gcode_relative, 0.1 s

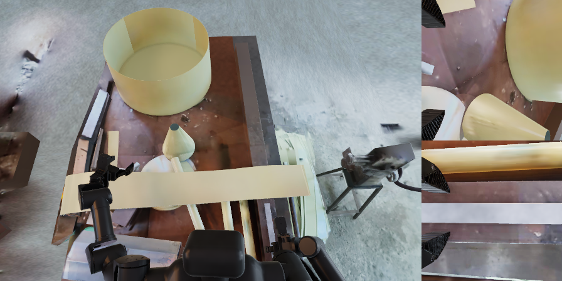R 113 -314 105, 4 0 -100, 0 -100 0, 54. L 589 448 199, 75 -30 -59, -39 -92 -2, 105. Camera 32 14 1440, 47 -3 -88, -5 -100 1

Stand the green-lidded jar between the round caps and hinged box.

T1 G91 G1 X-0.3 Y-0.4 Z1.1 A0.0 B0.0 C0.0 S55.7
